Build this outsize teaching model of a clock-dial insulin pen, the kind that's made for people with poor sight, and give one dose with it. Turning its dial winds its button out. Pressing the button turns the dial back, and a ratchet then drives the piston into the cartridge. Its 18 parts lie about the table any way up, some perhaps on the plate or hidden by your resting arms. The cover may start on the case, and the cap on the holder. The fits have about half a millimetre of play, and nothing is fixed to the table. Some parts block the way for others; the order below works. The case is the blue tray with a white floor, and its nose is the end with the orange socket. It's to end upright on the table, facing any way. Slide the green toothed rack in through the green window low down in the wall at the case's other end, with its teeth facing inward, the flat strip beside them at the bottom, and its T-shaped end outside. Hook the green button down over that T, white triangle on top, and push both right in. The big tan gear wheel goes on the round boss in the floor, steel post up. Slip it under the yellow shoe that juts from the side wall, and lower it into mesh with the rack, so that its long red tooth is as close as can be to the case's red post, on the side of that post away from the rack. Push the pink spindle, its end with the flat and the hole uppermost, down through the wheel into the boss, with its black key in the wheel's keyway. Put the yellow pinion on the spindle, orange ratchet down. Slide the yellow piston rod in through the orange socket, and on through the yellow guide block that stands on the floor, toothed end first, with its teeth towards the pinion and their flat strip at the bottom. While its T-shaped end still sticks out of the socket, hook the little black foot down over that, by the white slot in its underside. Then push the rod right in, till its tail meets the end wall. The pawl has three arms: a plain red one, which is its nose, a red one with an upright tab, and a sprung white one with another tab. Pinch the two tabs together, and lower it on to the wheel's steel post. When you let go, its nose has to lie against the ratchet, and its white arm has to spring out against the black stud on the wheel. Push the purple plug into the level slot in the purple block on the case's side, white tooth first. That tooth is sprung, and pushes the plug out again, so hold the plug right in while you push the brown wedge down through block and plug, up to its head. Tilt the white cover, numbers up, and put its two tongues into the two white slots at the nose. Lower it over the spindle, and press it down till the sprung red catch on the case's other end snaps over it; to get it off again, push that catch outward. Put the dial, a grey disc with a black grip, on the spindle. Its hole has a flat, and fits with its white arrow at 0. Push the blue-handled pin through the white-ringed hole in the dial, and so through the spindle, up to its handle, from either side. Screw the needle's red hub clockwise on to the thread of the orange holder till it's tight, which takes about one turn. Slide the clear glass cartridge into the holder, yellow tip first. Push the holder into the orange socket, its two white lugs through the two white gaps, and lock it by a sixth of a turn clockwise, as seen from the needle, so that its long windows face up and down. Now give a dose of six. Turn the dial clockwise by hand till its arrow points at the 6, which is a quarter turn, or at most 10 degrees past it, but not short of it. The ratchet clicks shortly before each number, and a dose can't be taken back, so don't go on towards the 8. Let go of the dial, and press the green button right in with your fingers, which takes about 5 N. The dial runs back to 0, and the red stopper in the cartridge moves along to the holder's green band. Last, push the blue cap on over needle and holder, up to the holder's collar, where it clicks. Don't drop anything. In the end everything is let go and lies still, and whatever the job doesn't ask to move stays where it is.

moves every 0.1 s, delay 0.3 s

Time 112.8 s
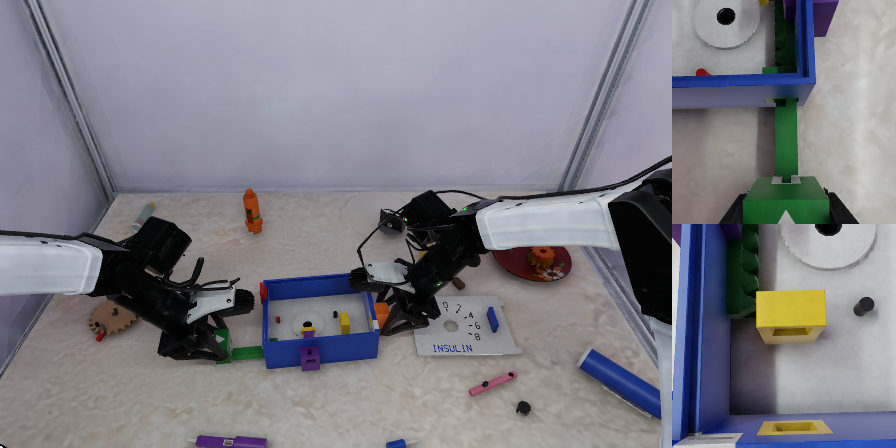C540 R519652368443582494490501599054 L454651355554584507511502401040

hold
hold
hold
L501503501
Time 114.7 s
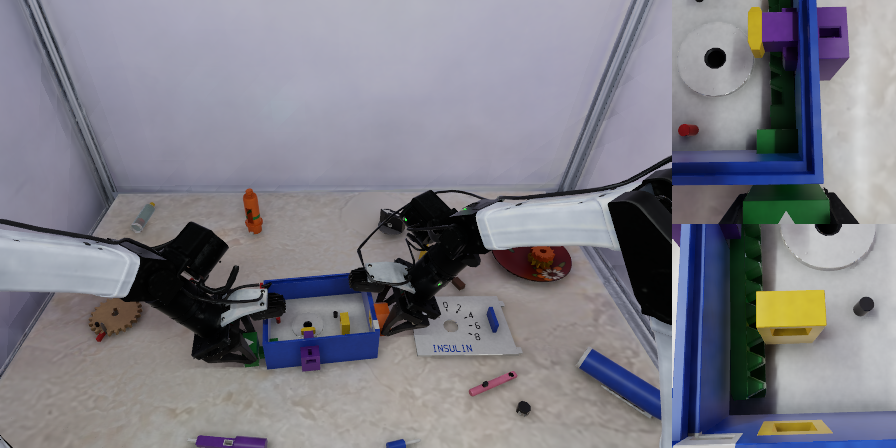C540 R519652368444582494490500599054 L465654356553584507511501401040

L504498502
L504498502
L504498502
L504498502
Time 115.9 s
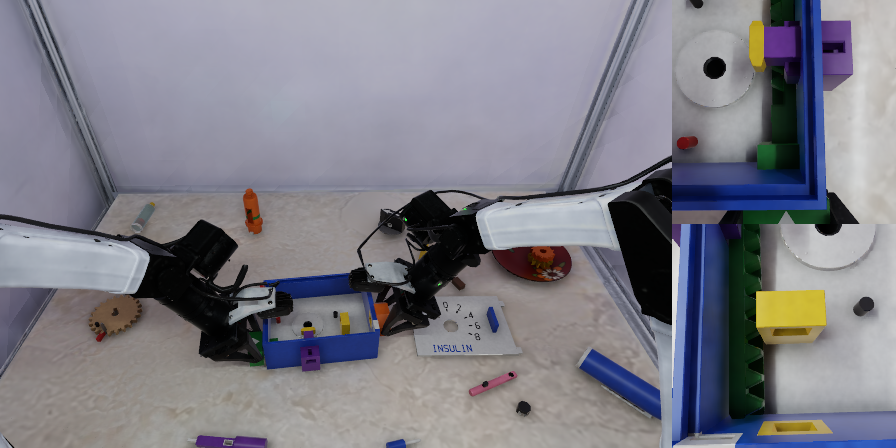C540 R519652368444582494490500599054 L467654356551586506512500401040

R500500500500500501524 L500500500500500500500
R501500500501498500517 L500499501500500500516
R502501497501497500500 L500499501500500500516
R502501497501496499500 L500499501500500500513
R502501497501497499500 L499496503
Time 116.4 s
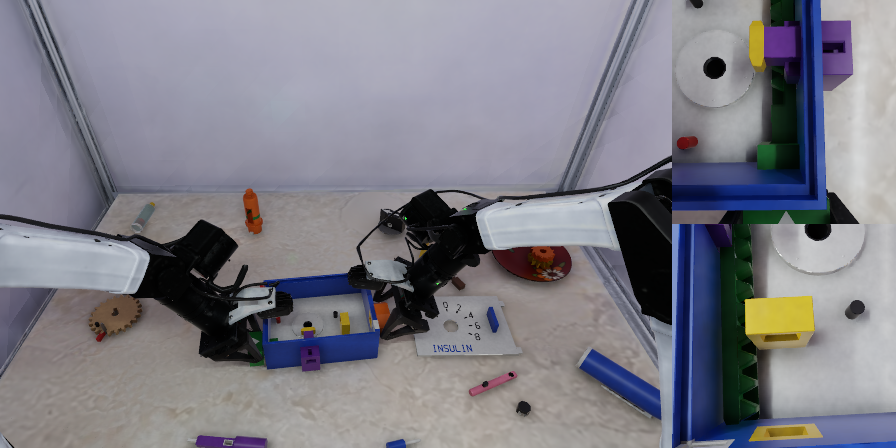C540 R518651369443582495492501600077 L467654356551586506512500401041

R502502497501497499500 L498494504
R502501497 L498494504
R503490498 L498494504
R503478497 L499495503
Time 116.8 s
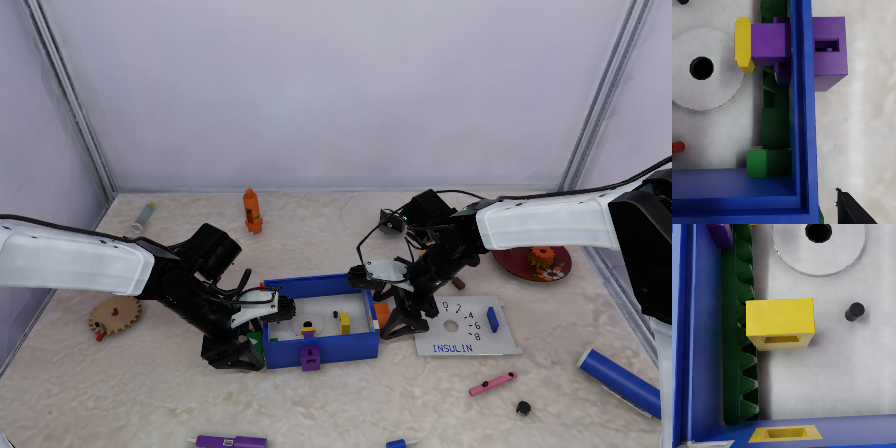C540 R518651369442582495491500600077 L468656355551586504511498401055

R502464499 L495489502
R499451501 L491483502
R510449497503499497495 L485475501
R524455488503497492495 L480471498
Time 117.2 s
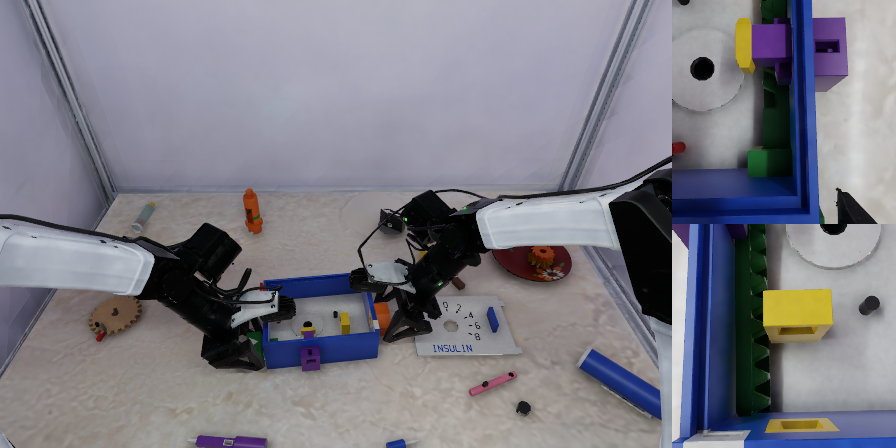C540 R519651368444582492489502599077 L468656355551586504511499401055

R538474480502495486494 L484468494
R547489477503494481494 L489466491498503501500
R543499482503496482494 L495472489497503501500
R546507482503496480494 L491484490496497500500
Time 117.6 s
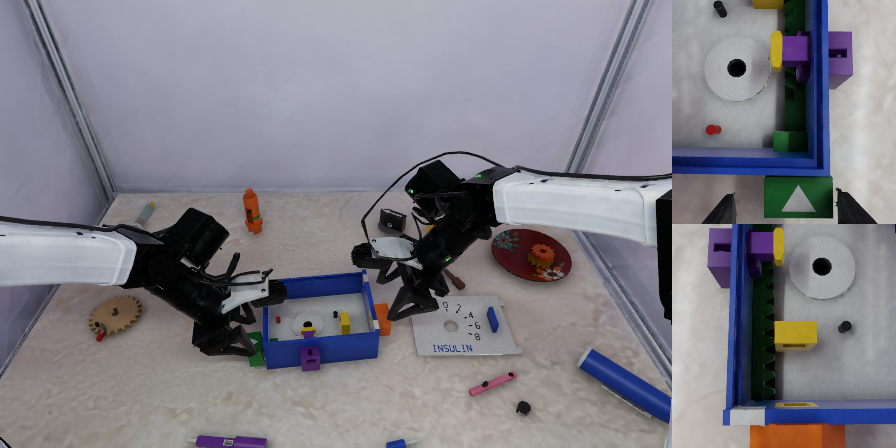C540 R520636366444583493487499599072 L465648358552585509515501401055

R550513479503495479494 L485497490494491501500
R546515480502496480494 L484504491493489501500
R548517480503495480494 L482509493492485501500
R548518481504495480494 L479515493491482502500
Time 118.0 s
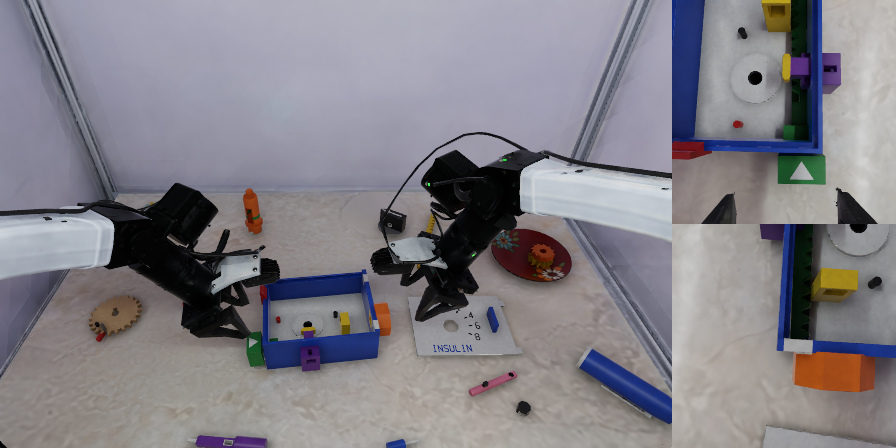C540 R530632361455589494480497598065 L463638359552584511516503401055

R546519483504495481494 L479516494491482502500
R546523483504495481494 L479514497493481502496
R545526484504495480494 L481511499494481501500
R544528484504495481494 L482512500495481501500
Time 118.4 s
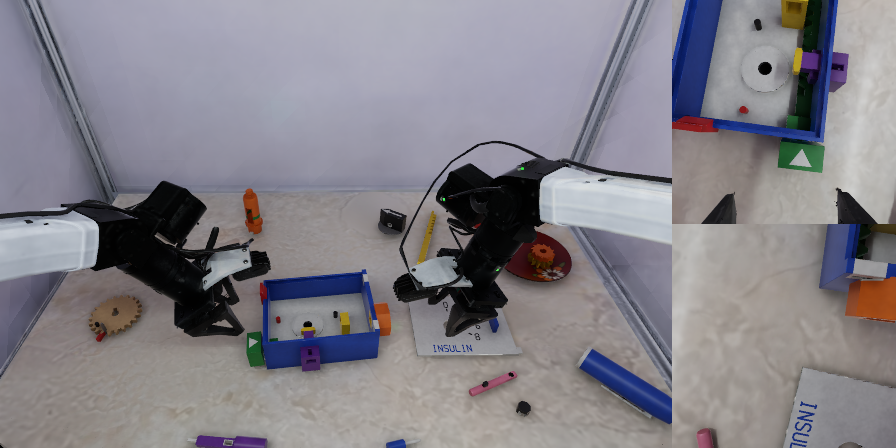C540 R541635355469595494474497596056 L460637358552584514528498404055

R543529486505495481494 L481512500495481501500
R541530487506495482494 L480512501495480502500
R539529489506495483494 L481512501495481502500
R529521495505497487494 L479512502494478502500
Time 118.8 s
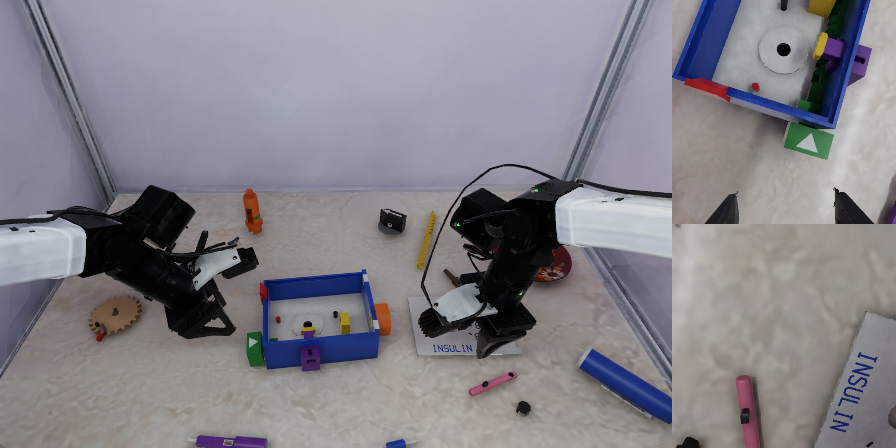C540 R552642348484599494468500595048 L456638358549585518544494410052

R518512501505498491494 L477513502494476501500
R510506505504499494494 L474513502493473501495
R508504503503500495494 L473513502493472501495
R509505501502500495494 L473512503493471501495
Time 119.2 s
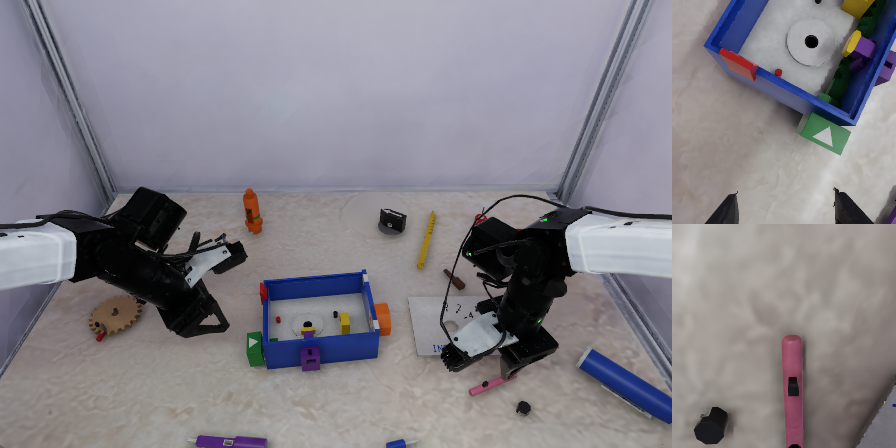C540 R561649344495600497464501593040 L452638360546586523559491420052

R509505500501500495500 L473514502493471502500
R507504499501500496500 L472515502493471502500
R505503499 L472515501493471502500
R503502499 L472514501493471502500
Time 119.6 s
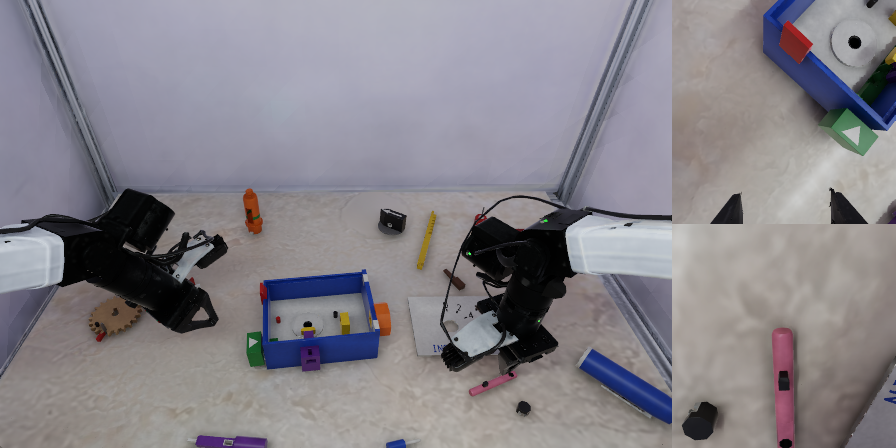C540 R562649345497600499463500593032 L446639361540587529577486437047

R501501499 L472514501493471502500
L471514500493471502494
L470515499492471502494
L470515497492470502494
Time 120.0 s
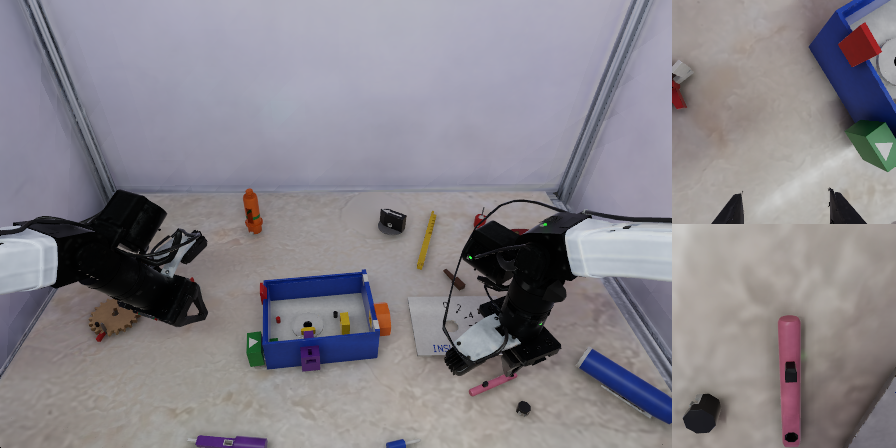C540 R563650345500600500463500593031 L441640363532588534590483460046

L470516496491471503500
L470516496491471503500
L469516496491471503500
L469515497491470503500
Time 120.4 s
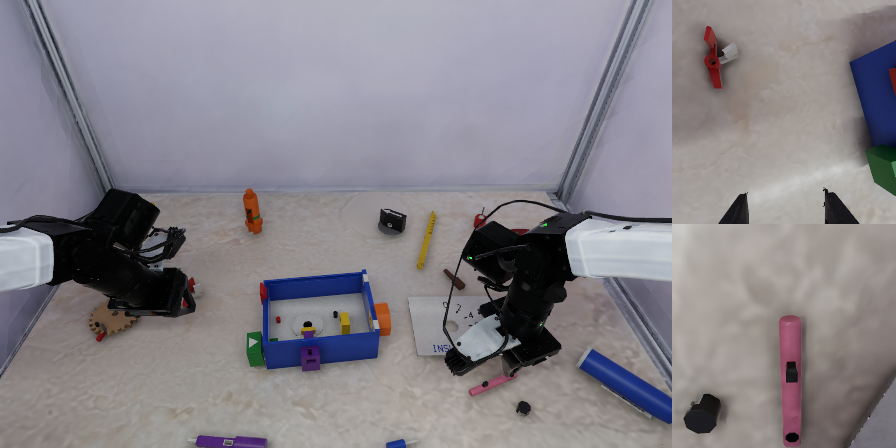C540 R563650345500600500463500593031 L435640366524589538597480485040

L470515498490470503500
L471514499490471503495
L471512500491471503495
L471510501492471503495
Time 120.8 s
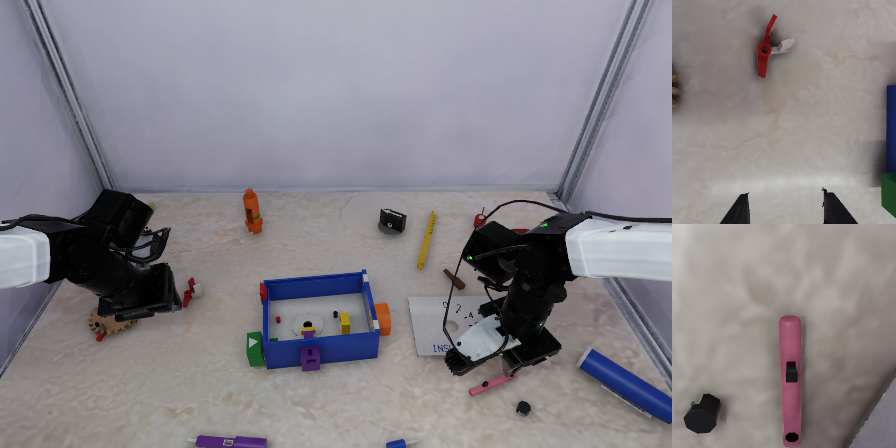C540 R563650345500600500463500593031 L429642366515591538597480512039

L471510500492471503500
L471511499491471503500
L471511499491471503500
L471511498491471504500
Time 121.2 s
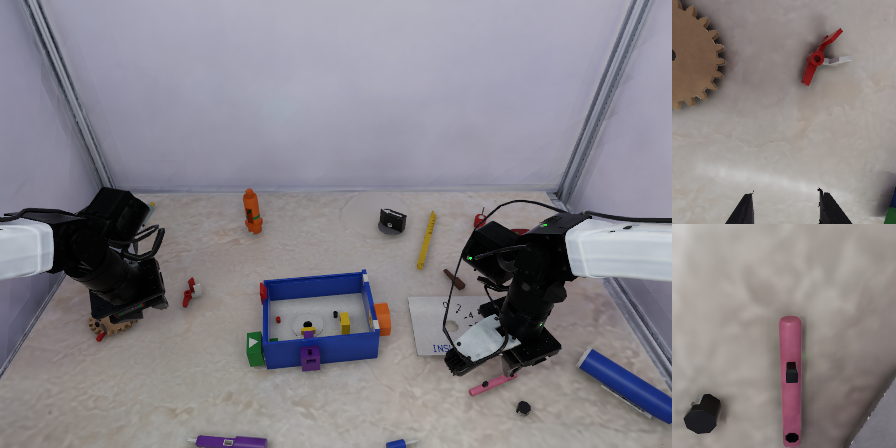C540 R563650345500600500463500593031 L422643367506594534591480538034

L471511497491471504500
L471510497491471504494
L471510496490471504494
L471510495490471504495
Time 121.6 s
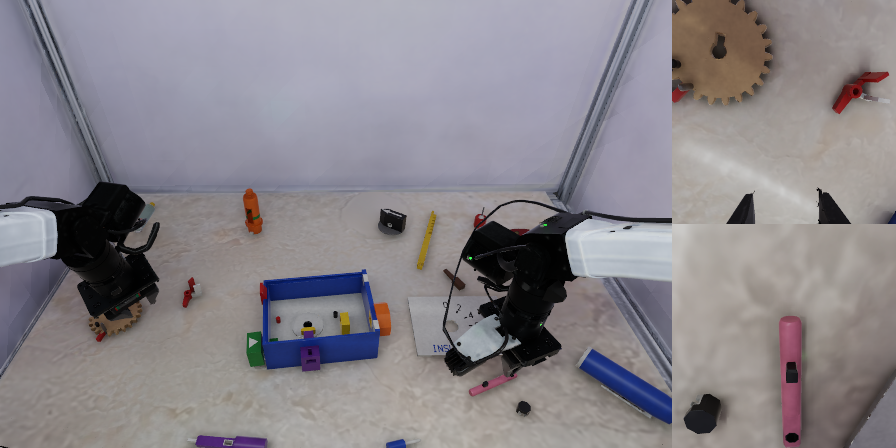C540 R563650345500600500463500593031 L417644369499595530577482561034

L471511494490472504500
L471511493490472504500
L471511493490472504500
L477510492491479504500
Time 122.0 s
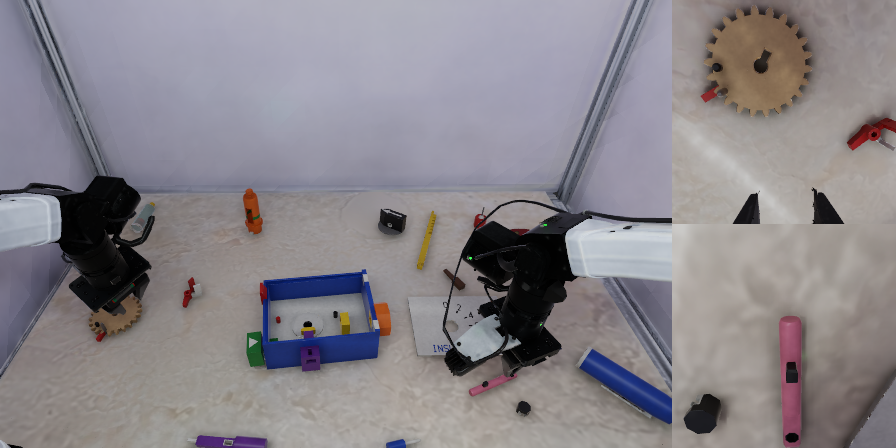C540 R563650345500600500463500593031 L411645372492597523558485580028

L478509491491481504500
L480509490491482504500
L480508491491483504500
L483509490491487504500
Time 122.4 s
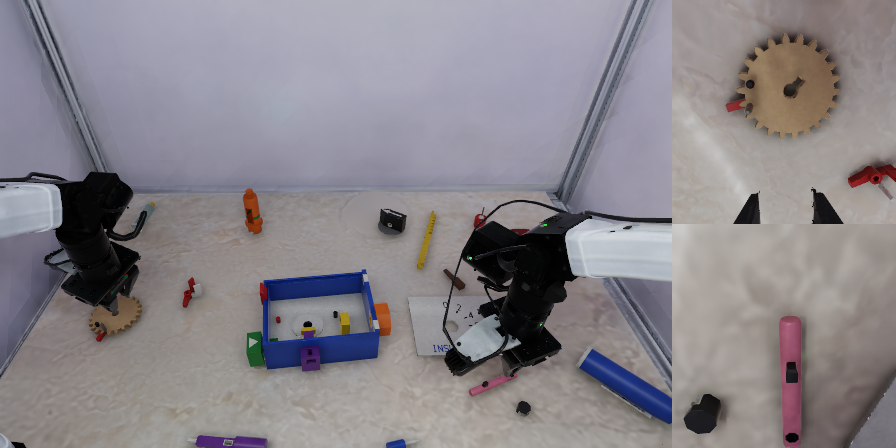C540 R563650345500600500463500593031 L405646373489598517538489592028

L484509489491488504494
L484509488491488504494
L482509489491487504500
L481509489491486504500
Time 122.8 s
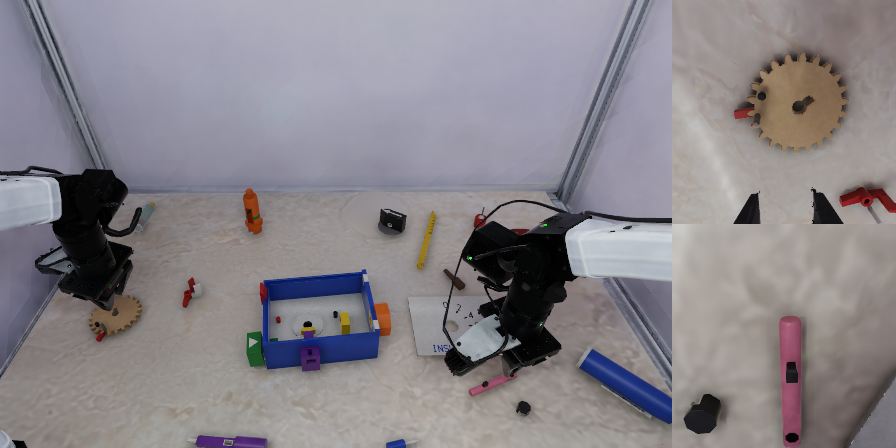C540 R563650345500600500463500593031 L402646374487598513524491596027

L485508489491489504500
L488508488492493504500
L491507487493496505500
L492507487493498505500
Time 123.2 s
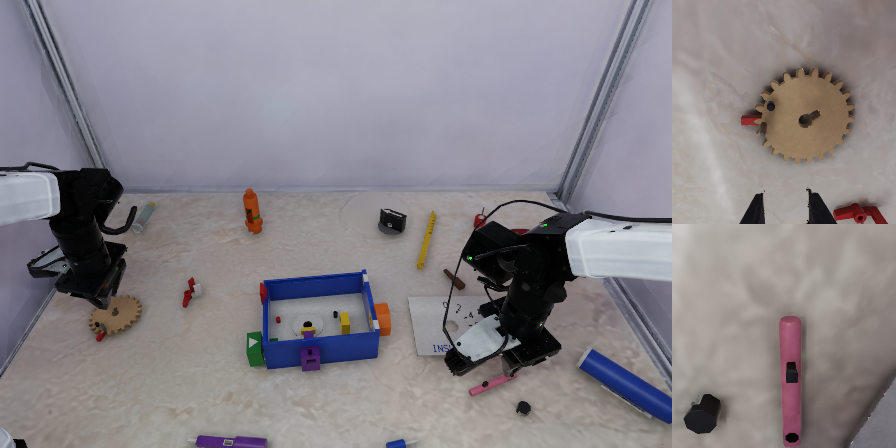C540 R563650345500600500463500593031 L399646374487599509513493599022

L491507487493498505500
L492507487493499505500
L493507489493499504500
L495506491495500503500
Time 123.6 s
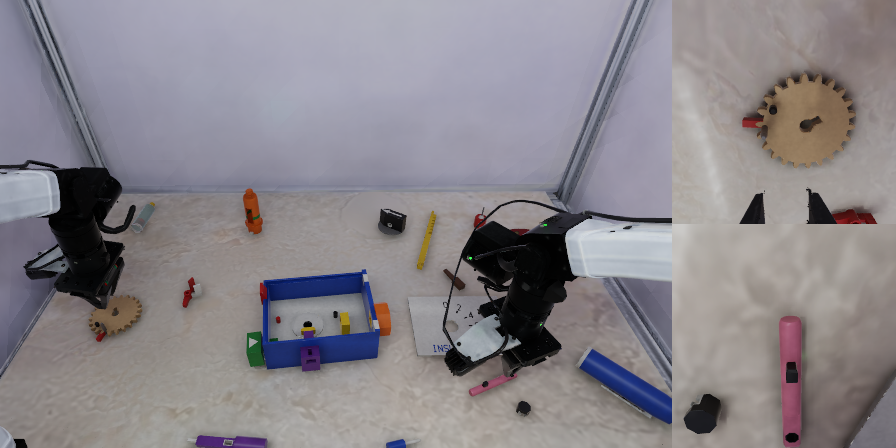C540 R563650345500600500463500593031 L399646374486599508509494599022

L497504494497500502500
L498501497
L499501498
hold
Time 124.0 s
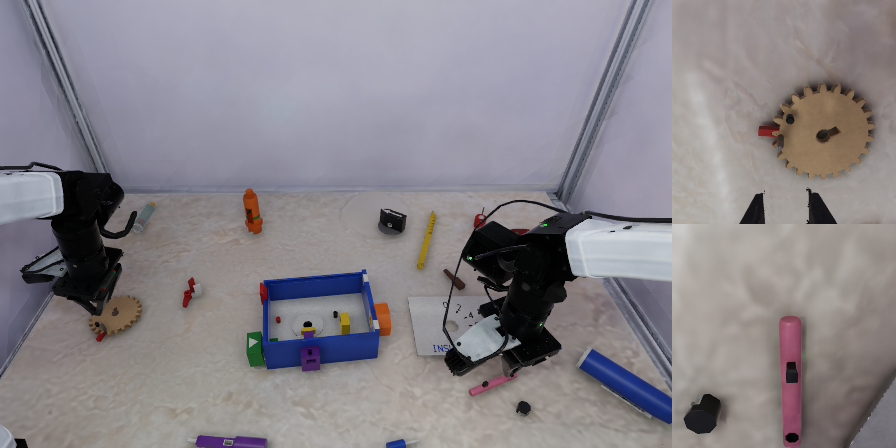C540 R563650345500600500463500593031 L397648372483598502509499600022

hold
hold
hold
hold
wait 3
